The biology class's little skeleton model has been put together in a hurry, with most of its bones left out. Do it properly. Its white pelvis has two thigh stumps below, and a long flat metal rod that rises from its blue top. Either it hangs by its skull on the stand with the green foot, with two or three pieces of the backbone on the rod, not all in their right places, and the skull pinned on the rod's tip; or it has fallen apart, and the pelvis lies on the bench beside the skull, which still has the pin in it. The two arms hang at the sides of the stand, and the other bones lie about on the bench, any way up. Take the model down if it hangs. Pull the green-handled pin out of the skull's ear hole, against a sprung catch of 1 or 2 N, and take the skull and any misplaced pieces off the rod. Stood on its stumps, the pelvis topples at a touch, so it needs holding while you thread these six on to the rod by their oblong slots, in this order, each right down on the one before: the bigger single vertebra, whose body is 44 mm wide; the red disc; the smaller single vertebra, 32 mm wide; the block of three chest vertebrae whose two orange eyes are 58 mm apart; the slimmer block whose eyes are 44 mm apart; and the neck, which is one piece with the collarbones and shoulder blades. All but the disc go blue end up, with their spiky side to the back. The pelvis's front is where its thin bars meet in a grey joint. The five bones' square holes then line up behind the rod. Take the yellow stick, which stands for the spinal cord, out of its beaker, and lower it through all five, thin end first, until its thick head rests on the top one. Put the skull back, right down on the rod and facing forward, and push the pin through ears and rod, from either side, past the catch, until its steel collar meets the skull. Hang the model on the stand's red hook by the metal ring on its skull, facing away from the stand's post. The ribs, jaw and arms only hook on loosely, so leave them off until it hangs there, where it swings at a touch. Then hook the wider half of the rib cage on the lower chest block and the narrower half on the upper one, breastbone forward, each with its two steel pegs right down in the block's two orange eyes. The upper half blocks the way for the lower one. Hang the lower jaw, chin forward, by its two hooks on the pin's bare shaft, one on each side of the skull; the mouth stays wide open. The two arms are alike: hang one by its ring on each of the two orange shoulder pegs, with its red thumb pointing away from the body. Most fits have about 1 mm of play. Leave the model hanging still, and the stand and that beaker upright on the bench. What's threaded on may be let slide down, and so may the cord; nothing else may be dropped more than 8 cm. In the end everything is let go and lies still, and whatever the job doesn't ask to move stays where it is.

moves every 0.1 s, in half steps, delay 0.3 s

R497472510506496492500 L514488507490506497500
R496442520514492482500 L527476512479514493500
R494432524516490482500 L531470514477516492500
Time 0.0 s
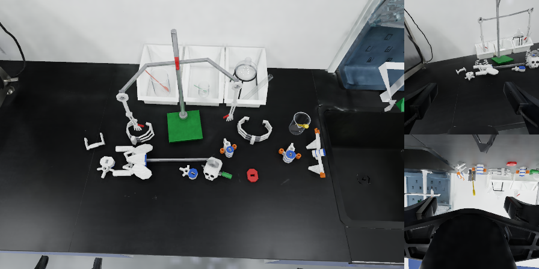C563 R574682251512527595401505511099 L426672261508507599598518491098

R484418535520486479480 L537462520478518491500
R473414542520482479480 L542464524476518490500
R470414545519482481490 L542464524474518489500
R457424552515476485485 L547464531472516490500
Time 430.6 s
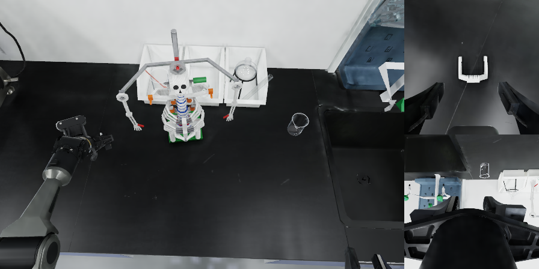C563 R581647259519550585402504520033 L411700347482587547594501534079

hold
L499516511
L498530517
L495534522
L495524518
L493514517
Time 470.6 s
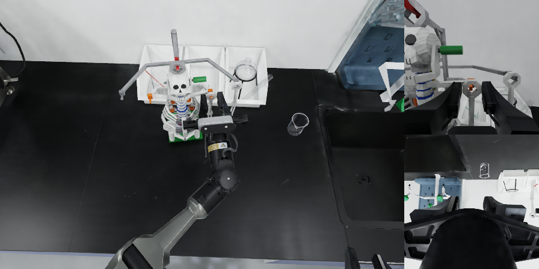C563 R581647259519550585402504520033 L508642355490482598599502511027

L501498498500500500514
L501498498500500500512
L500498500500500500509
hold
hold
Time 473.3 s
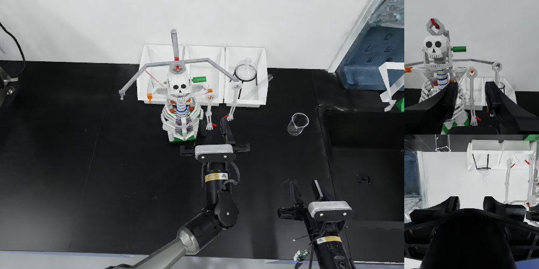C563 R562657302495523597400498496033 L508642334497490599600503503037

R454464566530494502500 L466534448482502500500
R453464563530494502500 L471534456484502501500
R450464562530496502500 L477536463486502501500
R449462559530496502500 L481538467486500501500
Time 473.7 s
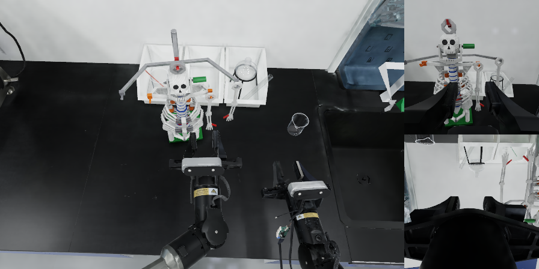C563 R554660315492515599400498492033 L503641325499498600600501501037

R450460557533496502500 L488538480489498503500
R447458553533496502500 L495536493491496504500
R446456551535496503500 L498536499493496505500
R444454550535496503500 L500538500495496506500
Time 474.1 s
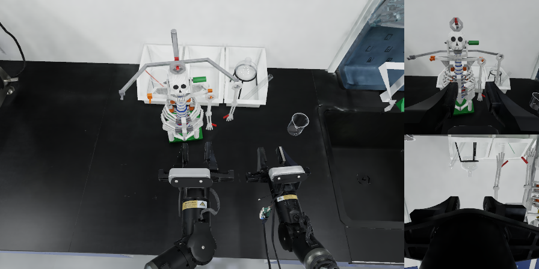C563 R546665328490507599401499490033 L498641318503504600600499497037

R445450548537496503500 L502536501496496507500
R449446541537498503500 L501536503496496507500
R466432523531498505500 L501530503497496505500
R473424517531498505500 L498524504498496504500
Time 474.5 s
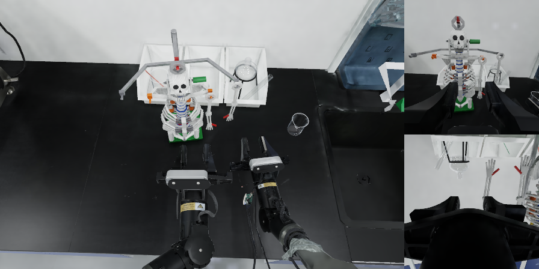C563 R537671339487499599401501487033 L498641317503505600600498497037

R475416516531498505500 L498516504
R473414517531498505500 L499508502
R476412512529498504500
R480410508529500506500
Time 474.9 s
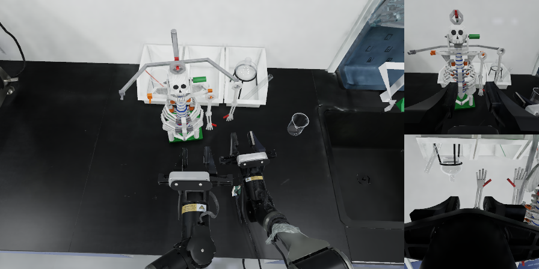C563 R532676345487493599401501487033 L498644317502506600600500498037

R486402504529500506500
R490396502529500506500
R491390500529500506500
R491388500529500506500
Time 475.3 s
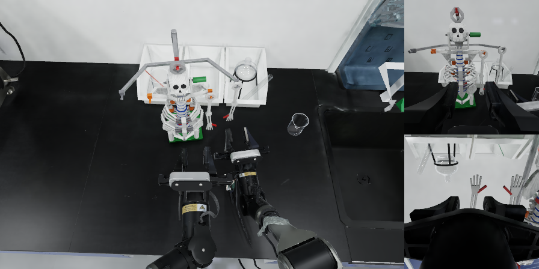C563 R528678349486487598401502487033 L498645317501507600600501499037

R491388500527498505500
R493390496525498504500
R496394491522498505500
R498396487522498505500
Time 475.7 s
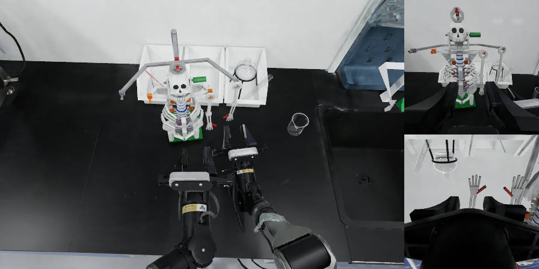C563 R527677352487483598401502487033 L498645317501507600600500499037

R496398486520498504500
R496396486520498504500
R498396487522498505500
R498402487520498504500
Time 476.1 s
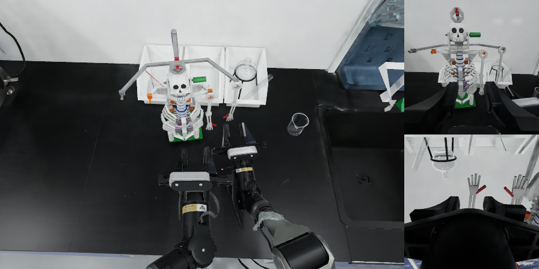C563 R526677353487481597401502488033 L498645317501507600600500499037

R498418487516498504500
R498444490511498501500
R498472495506500501500
R496494498
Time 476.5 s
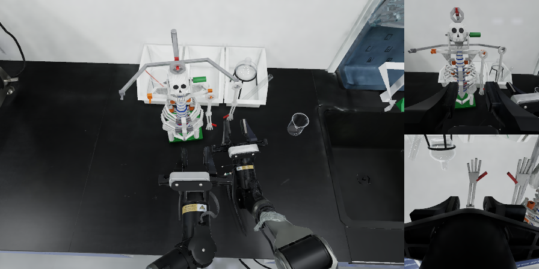C563 R526669353488476596401501488033 L498645317501507600600500499037

hold
hold
hold
hold
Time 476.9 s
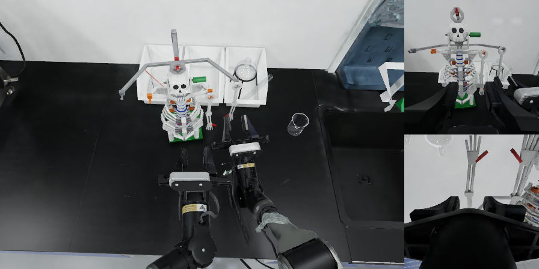C563 R526664352487472595401501487033 L498645317501507600600500499037

hold
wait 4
R501494519
R503488533
R504490540
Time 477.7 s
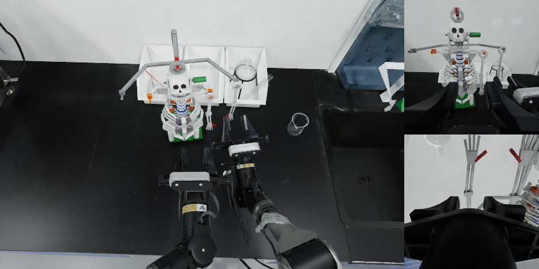C563 R526664352487472595401501487033 L498645317501507600600500499037

R505502539495500497500
R503510533493500496500
R500510530491500495500
R499508527493500496500
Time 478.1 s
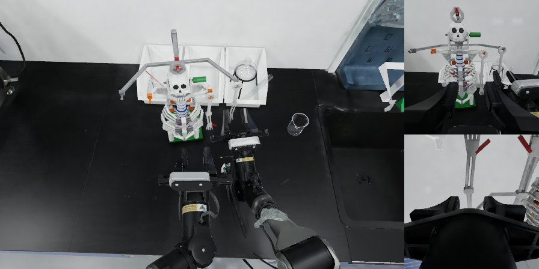C563 R526660356488468594401500488033 L498645317501507600600500499037

R499506524493498496500
R500508521492500498500
R502508522492500498500
R500508521493500496500
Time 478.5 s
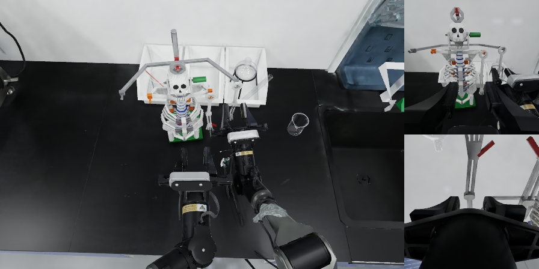C563 R525659359488469594401501488033 L498645317501507600600500499037

R502508517495500497500
R505510512494500499500
R505510507494500499500
R505508507494498499500
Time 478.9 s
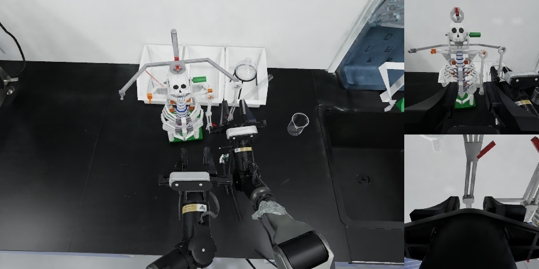C563 R525659362488469594401501488033 L498645317501507600600500499037

R505508507494498499500
R506508505494500499500
R503506504
hold
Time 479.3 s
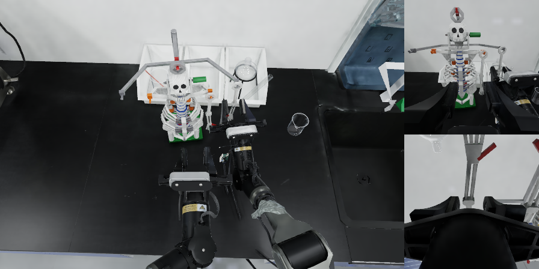C563 R525659363488469594401501488033 L498645317501507600600500499037

hold
hold
hold
R500496500
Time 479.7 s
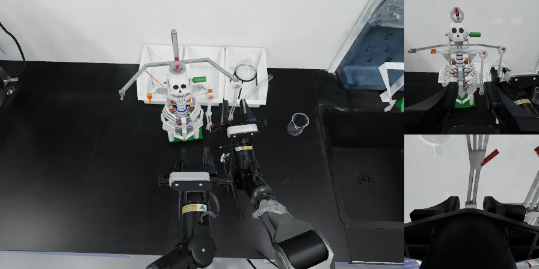C563 R525661364488472595401501488033 L498645317501507600600500499037

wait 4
R498496499
R498496499500498500466
R500498500500500500466
R500498500500500500481
R499496497500500500484
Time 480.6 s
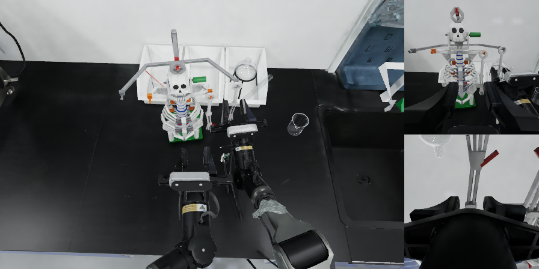C563 R525661364488472595401501488026 L498645317501507600600500499037

R501496498500500500484
R500498500500500500484
hold
hold
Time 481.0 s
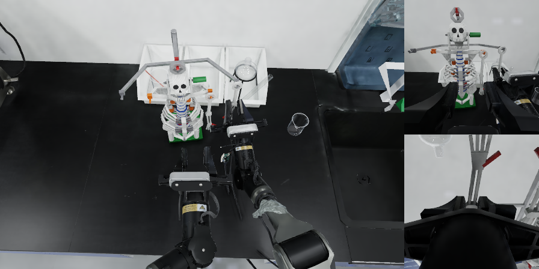C563 R525660364488472595401502488016 L498645317501507600600500499037

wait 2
R501496498
R502490496499500497490
R502492496
R503496499
R503504499
hold
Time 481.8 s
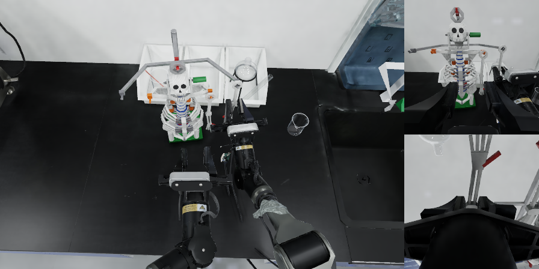C563 R525659363488472595401501488016 L498645317501507600600500499037

hold
hold
hold
hold
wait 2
